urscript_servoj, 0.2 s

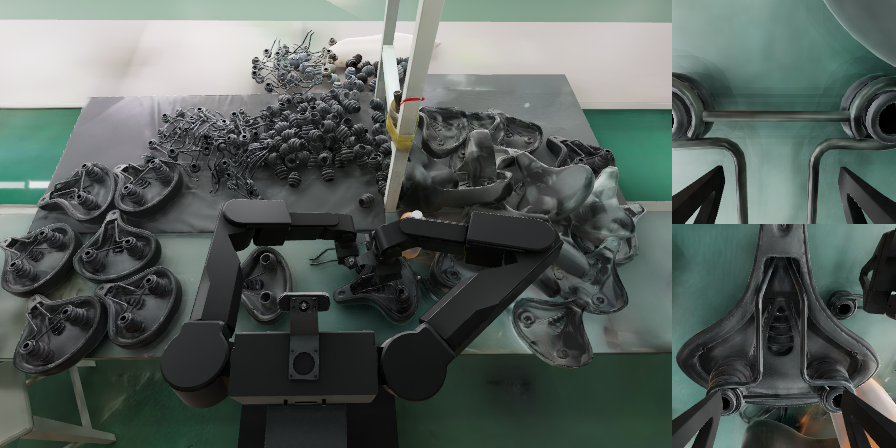R joints -100 51 112 -122 -78 32 71, 300 -191 164, 0 1 -100, 97 23 0, 77. L joints 79 1 -111 72 84 -6 -64, 422 -102 18, 0 -6 -100, -99 -14 1, 73. Camera -151 -47 1166, 51 -2 -86, -1 -100 1
servoj([-1.7536, 0.8839, 1.9617, -2.1234, -1.3647, 0.5576, 1.2407]) # right
rq_move(60) # right
servoj([1.3766, 0.0174, -1.9322, 1.2553, 1.4585, -0.0975, -1.1169]) # left
rq_move(69) # left

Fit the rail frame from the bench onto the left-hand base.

servoj([-1.7550, 0.8862, 1.9636, -2.1249, -1.3651, 0.5513, 1.2455]) # right
rq_move(56) # right
servoj([1.3741, 0.0110, -1.9309, 1.2595, 1.4596, -0.0910, -1.1145]) # left
rq_move(66) # left
